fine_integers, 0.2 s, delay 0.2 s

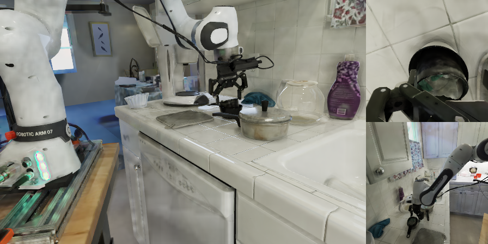R 574 285 70, 11 18 -98, -99 -5 -12, 87. Camera 277 -643 274, 11 95 -28, 99 -13 -5
57401,28547,7000,-21377,20025,679,8746

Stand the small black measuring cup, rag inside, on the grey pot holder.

58453,30863,6153,-21267,19916,656,8757
